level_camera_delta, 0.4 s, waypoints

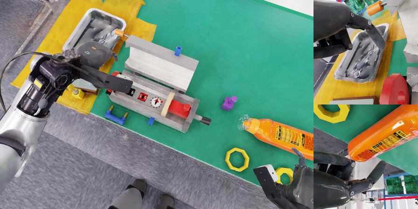R 391 649 0, 0 79 62, 68 -45 58, 98, tips 44 67 148, 60 164 151, 32 95 72, 10 104 72, -13 111 70. L -165 626 300, 0 100 2, -40 2 -91, 91, tips 51 -78 145, 49 -165 153, 18 -97 70, -3 -104 71, -18 -108 68. Camera 759, 0 96 28, 100 0 0

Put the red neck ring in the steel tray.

L498558492499500500505t500500500i500500500
